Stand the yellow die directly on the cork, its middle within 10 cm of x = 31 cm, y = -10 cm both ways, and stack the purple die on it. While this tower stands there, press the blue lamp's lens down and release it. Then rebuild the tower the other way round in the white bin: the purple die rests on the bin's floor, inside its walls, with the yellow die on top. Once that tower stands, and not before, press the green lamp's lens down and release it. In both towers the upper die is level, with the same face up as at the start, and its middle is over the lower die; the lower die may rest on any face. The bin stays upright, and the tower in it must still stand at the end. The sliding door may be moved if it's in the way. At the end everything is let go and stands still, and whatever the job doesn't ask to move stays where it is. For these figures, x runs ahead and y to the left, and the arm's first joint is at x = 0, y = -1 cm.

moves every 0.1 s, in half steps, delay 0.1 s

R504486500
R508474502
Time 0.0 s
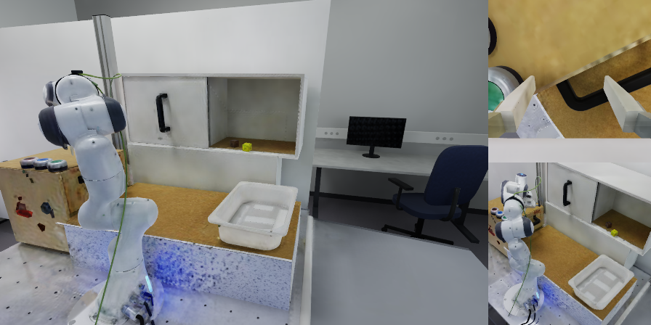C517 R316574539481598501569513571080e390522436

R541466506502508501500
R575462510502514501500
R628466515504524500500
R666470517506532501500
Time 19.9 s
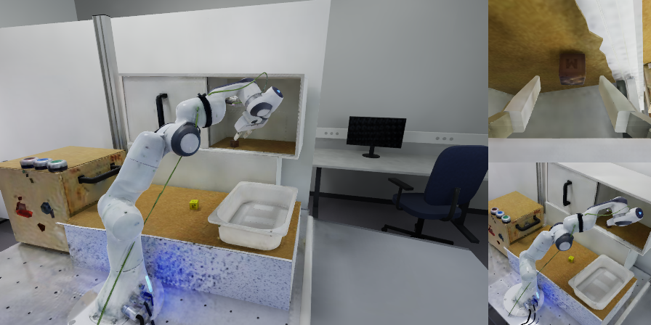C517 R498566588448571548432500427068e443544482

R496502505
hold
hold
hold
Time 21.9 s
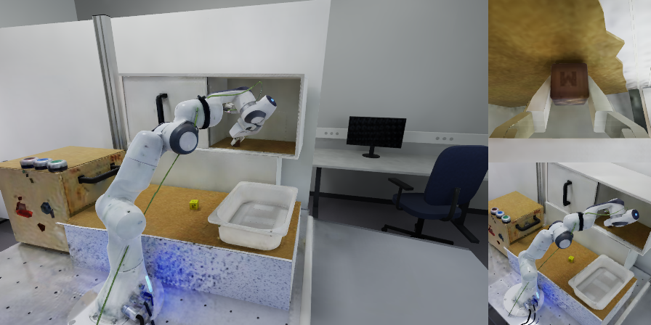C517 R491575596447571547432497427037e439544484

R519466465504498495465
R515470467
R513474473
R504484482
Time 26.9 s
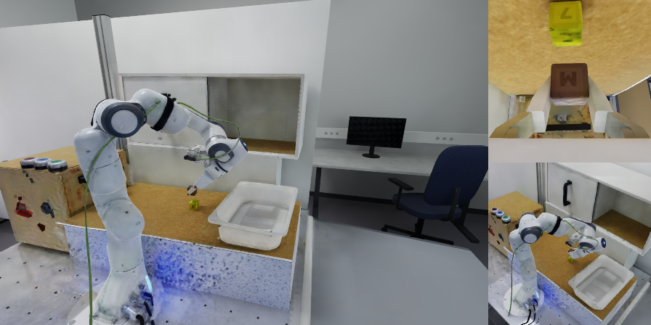C517 R440618525427568511484498401037e405521450

R522534510501500489490
R525526514500500491490
R525516514500500491490
R524510515500500491490
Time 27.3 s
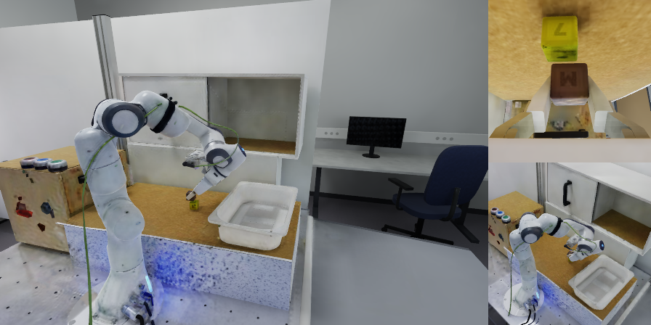C517 R439623524427568511485499401037e406521450

R524506515500500491490
R524506515500500491490
R525504514500500491490
R525504514500502491490
R525504514500502491490
R525504514500502491490
R525504514500502491490
R525504514500500491490
R521502512499500493490
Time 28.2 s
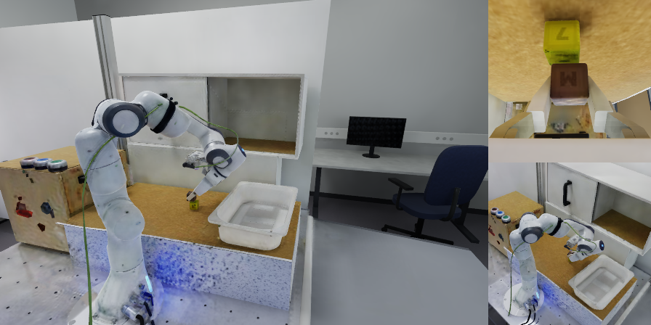C517 R440623524428569511485500401036e406521450

R519500511
R519500511
R519500511
R520500509
R515498509
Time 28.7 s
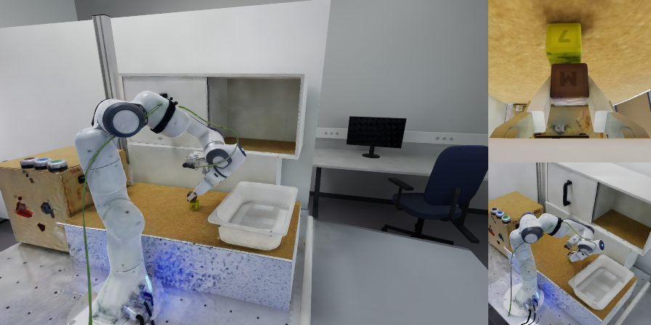C517 R440624524429570511485500401036e406521450

R514498509
R513498506
R511498505
R511498505
R511498505
R511498505
R511498505
R511498505
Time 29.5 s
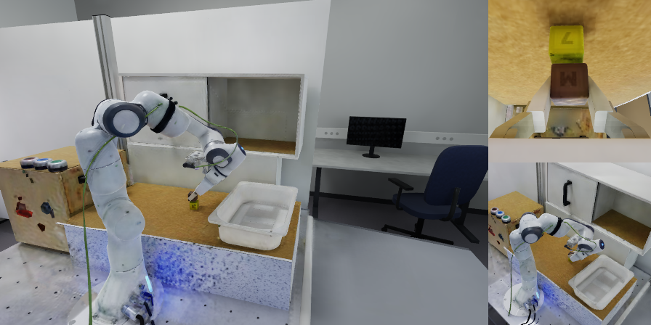C517 R441624525430571511485501401036e406521450

R507500503
R504500502
hold
hold
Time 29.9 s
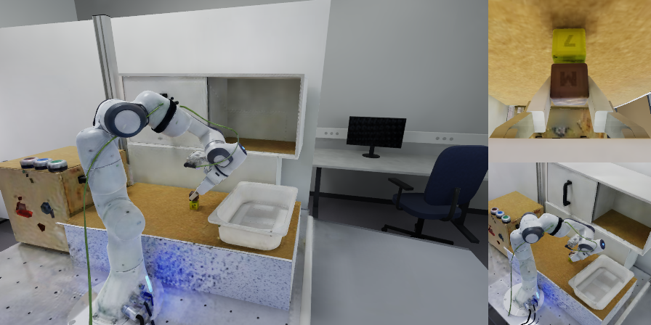C517 R442624525431571511485500401036e407521451

hold
hold
R499504502
R500508500
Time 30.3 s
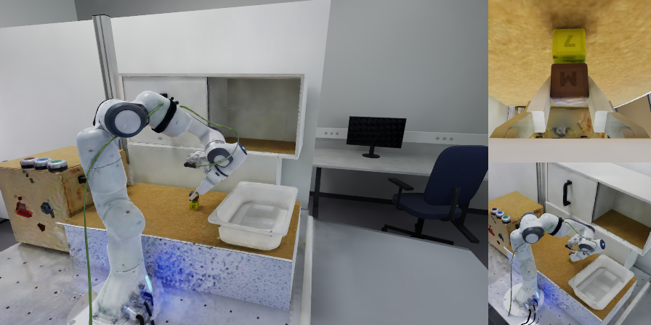C517 R442624525431571511485500401036e407521451

R500512500
R500514500
R500516500
R500518500
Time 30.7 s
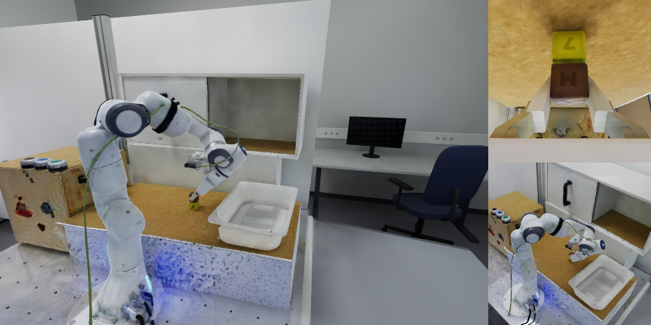C517 R442625526430571510485499401036e407521451

R498518499
R498518499
R500500500500500500490
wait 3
R500500500500500500532
R500500500500500500532
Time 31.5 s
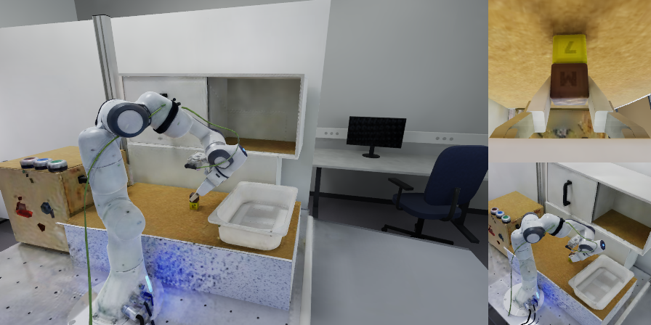C517 R443626526430571510484499401038e408521452

R500500500500500500528
R500500500500500500508
hold
hold
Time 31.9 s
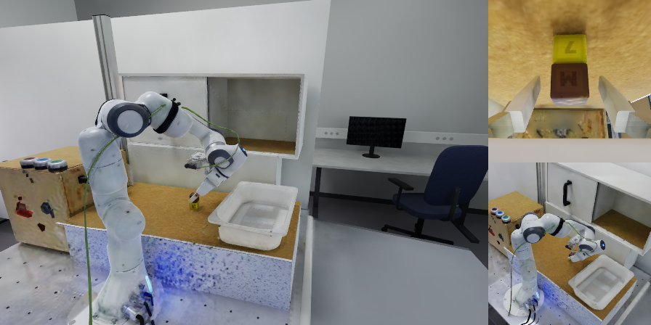C517 R443626526430571510484499401067e408521452

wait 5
R498482499
R497464501
R490442498
R481422493
R448410478499500493500
R420406463499500488500
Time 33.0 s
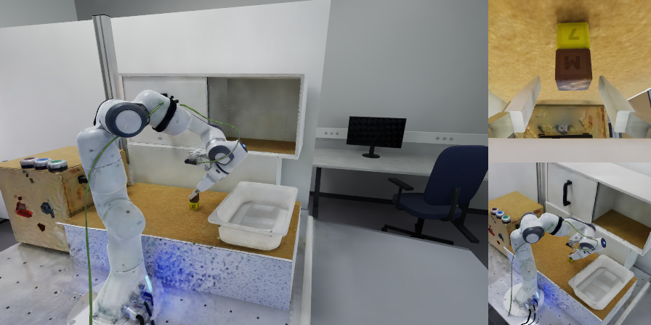C517 R443620527430571510484498401067e405521450

R379402446498500481460
R345404430498500475460
R323410420498500471460
R315416414498500466467
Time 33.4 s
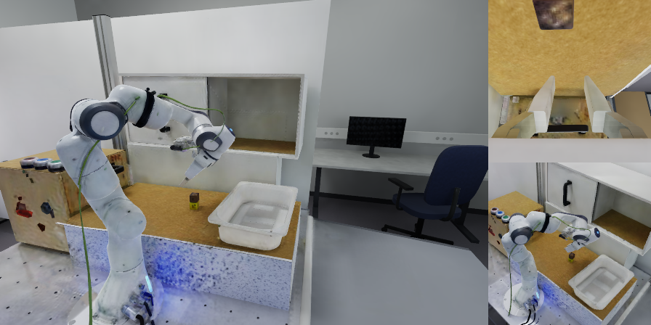C517 R430605523435575508485498401028e392522437

R313426413499500464480
R316434417499500464500
R319440425501498465500
R319444434502496468500
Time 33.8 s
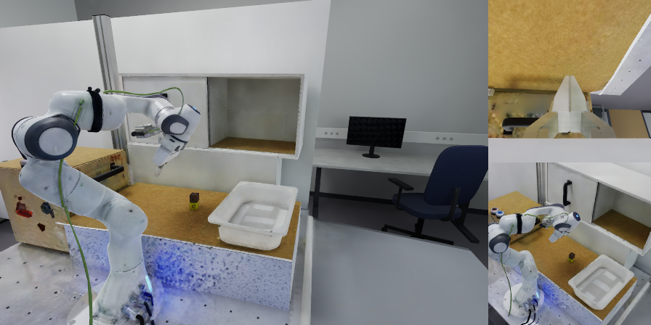C517 R404591513448585504488497401000e370532415

R318446446502492468500
R320450456501488470500
R319450467503482470500
R319446476502478472500
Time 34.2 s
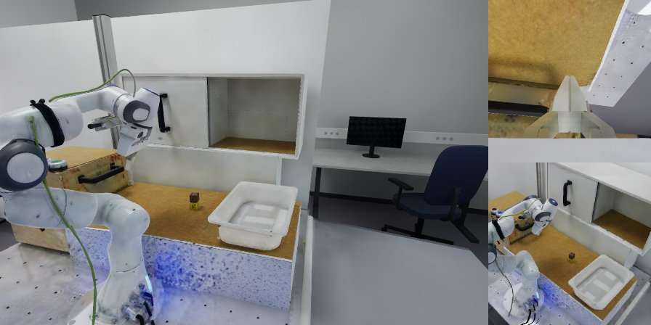C517 R378582505463593501494499400000e359547399

R318446488501472474500
R317448499498466475500
R318454513499460478500
R318458522497454479500
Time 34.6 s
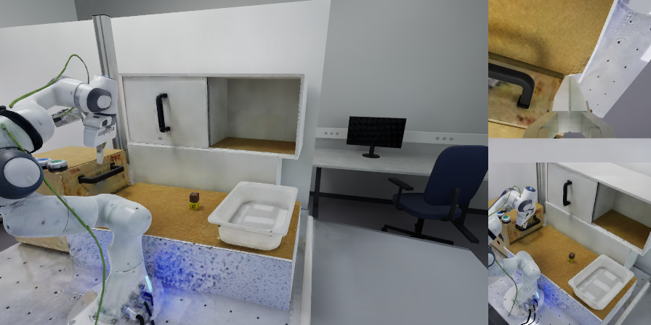C517 R351573503478598501508503400000e358553394

R318464532495448482500
R318466541496442485500
R318474555496436489500
R320478564497430492500
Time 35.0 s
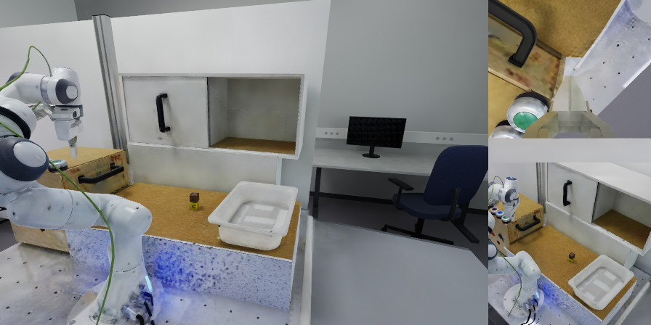C517 R325568505492600500532503405000e357548400

R324486575496424494500
R332492581496422494500
R347498583498424495500
R359502580498426495500
